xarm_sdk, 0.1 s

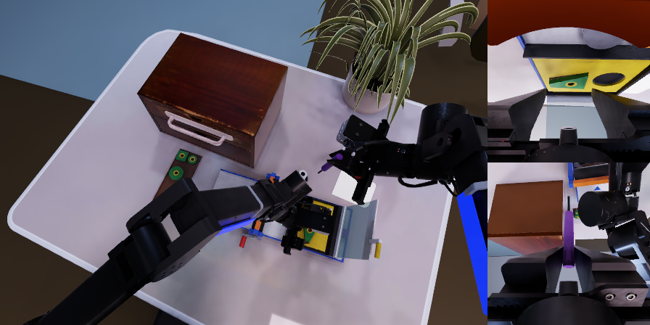R 484 -121 308, 11 73 -68, -99 15 1, 13. L 382 -140 65, 0 -64 -77, 100 2 -1, 65. Camera 225 -25 803, 36 14 -92, 32 -95 -2
right.set_servo_cartesian([483.7, -120.9, 307.6, 179.3, 47.1, -99.3])
right.set_gripper_position(118)
left.set_servo_cartesian([382.3, -140.4, 64.6, -179.4, 39.5, 91.2])
left.set_gripper_position(618)

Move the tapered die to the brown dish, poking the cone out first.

right.set_servo_cartesian([483.7, -120.8, 307.5, 179.2, 47.1, -99.4])
right.set_gripper_position(0)
left.set_servo_cartesian([382.2, -140.5, 50.2, -179.7, 39.6, 91.1])
left.set_gripper_position(624)
